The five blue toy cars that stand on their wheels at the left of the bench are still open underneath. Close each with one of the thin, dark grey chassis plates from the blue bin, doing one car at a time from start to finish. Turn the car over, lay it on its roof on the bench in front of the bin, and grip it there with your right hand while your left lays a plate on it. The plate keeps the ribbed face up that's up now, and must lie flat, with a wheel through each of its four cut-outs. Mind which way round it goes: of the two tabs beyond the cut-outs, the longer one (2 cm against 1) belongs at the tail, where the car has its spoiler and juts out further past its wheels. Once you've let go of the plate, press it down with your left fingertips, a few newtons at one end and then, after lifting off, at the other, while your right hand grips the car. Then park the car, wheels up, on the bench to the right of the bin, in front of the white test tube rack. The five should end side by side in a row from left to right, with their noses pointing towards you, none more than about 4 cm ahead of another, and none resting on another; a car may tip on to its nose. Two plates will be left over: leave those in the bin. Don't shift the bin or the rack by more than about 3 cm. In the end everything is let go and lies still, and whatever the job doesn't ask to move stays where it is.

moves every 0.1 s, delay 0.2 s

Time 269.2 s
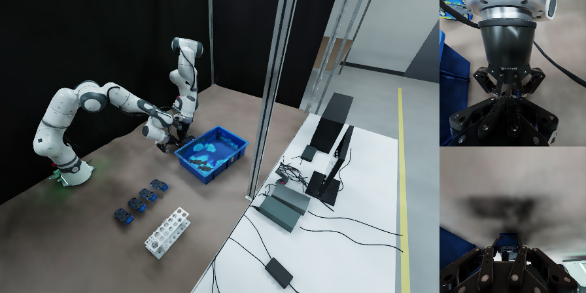C542 R428750540553572546434500575050e330621488 L424743535471593476434499575000e442599629

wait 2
L500502500
L500503500
L500507500
L500510499
L501510498
L501511497
L501510496
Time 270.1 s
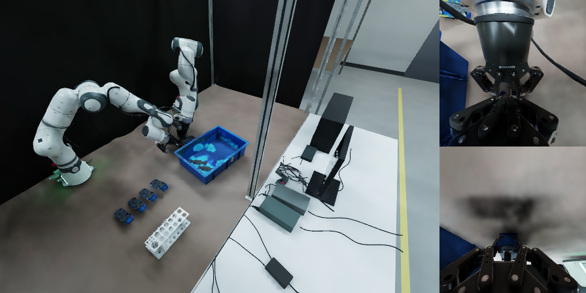C542 R427750540553572545434500575049e330621488 L424743536471593476434499575000e442598629

L501510495
L501510495
L501510494
L501509494
L500509494
L499509495
L499508495
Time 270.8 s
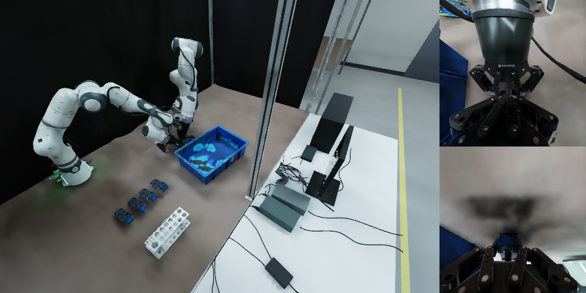C542 R428750540553572546434500576049e330621488 L425744536472593476434499575000e442599629

L499506496
L500503496
L500502497
L500502498
R500499502 L500502498
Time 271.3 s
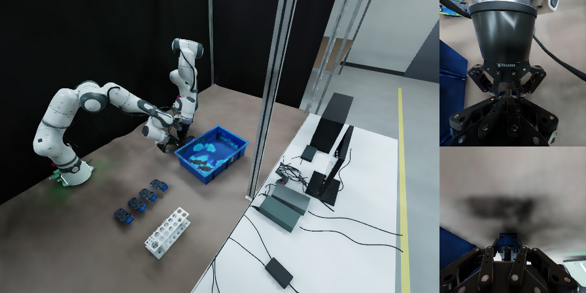C542 R428751539553572545435500576050e330621488 L424745536472593475433500575000e443600627

R500499502 L500502499
R500499502 L500502500
R500499502 L500502501
R500499502 L500502501
R500499502 L500502501
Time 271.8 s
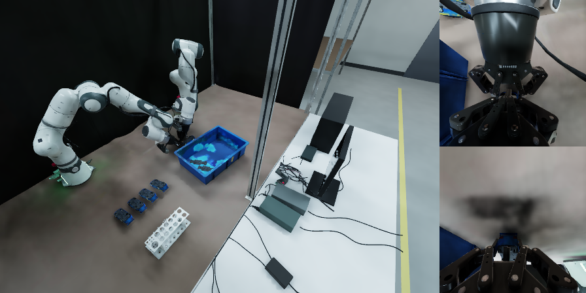C542 R428751540553572545435500576050e330621487 L424746535472593475433500575000e442600627

R500499502 L500502501
L500502501
L501502501
L502497503
L503492504
R499497499 L509477507501501498500
R499496497 L515461510503500496500
R495484486499496500490 L525439515508500491500
R490472473498493500490 L532419519512500486500
R481451450496487500490 L537403521515499481500
R471433430495484501490 L538395523516498478500
R460420413495480501490 L534407524515497480540
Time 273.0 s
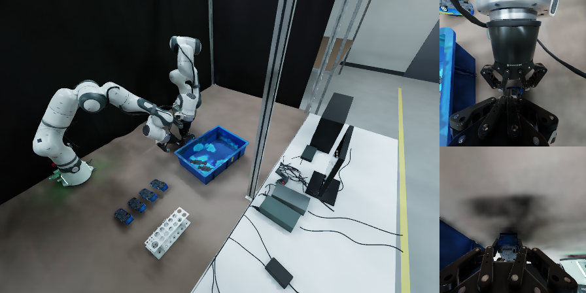C542 R429747539551572548431502572050e328618484 L431735536477596483435498576000e438595633

R449416405495477501490 L530423523513496482540
R439430401494475502490 L521452519509496487540
R433446400493474504490 L515474515506497491540
R434470402493474504490 L510488513504497495540
R438488404493475504490 L508493512503497496532
